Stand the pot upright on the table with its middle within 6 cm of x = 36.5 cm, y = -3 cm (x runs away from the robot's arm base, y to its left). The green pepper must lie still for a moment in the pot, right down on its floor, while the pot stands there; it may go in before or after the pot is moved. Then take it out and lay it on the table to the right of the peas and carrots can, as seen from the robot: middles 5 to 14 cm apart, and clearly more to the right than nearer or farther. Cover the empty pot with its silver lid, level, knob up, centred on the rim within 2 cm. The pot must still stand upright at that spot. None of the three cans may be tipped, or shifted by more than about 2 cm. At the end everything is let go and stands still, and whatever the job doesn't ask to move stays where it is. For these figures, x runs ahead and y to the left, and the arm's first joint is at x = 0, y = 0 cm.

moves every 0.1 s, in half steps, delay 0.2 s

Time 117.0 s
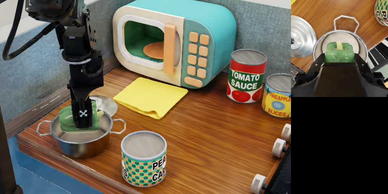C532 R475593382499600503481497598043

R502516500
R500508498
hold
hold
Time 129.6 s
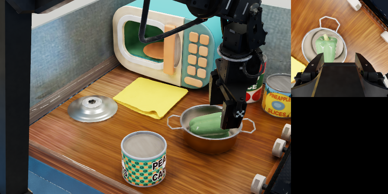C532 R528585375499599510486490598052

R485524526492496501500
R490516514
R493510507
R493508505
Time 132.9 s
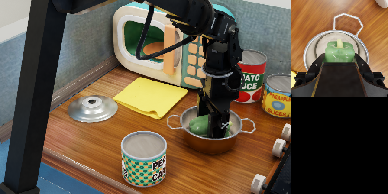C532 R526598381500600502482498598043

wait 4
R502486502
R503470506
R503444504
R500426500
R492430461502504500490
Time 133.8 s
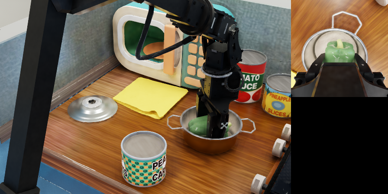C532 R525597380498600499482500598043

R483442422504510497490
R474472385502516498490
R474498368502518500490
R480518384502518500490
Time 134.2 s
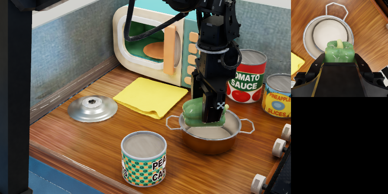C532 R521586373499600500482500598043

R485530407502516498490
R493544447502510500490
R500552474502506500490
R503542492
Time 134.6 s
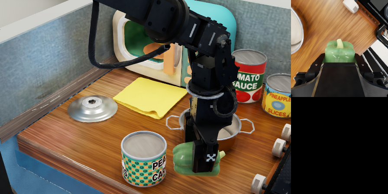C532 R517591353499600500491500600043

R499534492
R503518495
R503506495
R503500495
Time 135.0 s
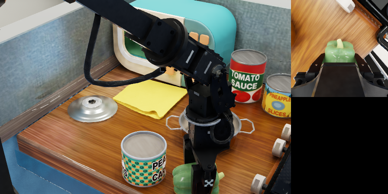C532 R517598352501600502491498600043

R503500495
R503500495
R503500495
hold
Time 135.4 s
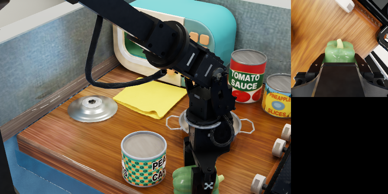C532 R517598351501600502492498600043

hold
hold
hold
R500500500500500500514
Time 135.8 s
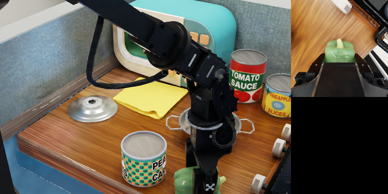C532 R517598351501600502493498600043

R500498500500500500510
R500498500500500500509
hold
R500486500
